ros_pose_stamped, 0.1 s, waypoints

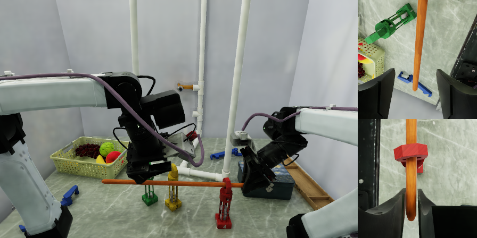R 147 -186 142, -2 74 -67, 100 3 1, 12. L 119 100 211, 38 -13 -91, -92 -10 -37, 56. Camera -321 -11 520, 94 3 -35, 3 -100 0
right_pose: {position: {x: 0.1474, y: -0.1865, z: 0.1417}, orientation: {x: -0.636, y: -0.656, z: -0.285, w: 0.289}}
right_gripper: {position: 0.0123}
left_pose: {position: {x: 0.1191, y: 0.0995, z: 0.2107}, orientation: {x: -0.718, y: 0.665, z: -0.188, w: 0.086}}
left_gripper: {position: 0.0557}

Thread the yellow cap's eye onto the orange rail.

right_pose: {position: {x: 0.1470, y: -0.1874, z: 0.1419}, orientation: {x: -0.638, y: -0.658, z: -0.280, w: 0.284}}
right_gripper: {position: 0.0000}
left_pose: {position: {x: 0.1298, y: 0.0875, z: 0.2108}, orientation: {x: -0.759, y: 0.625, z: -0.175, w: 0.042}}
left_gripper: {position: 0.0558}
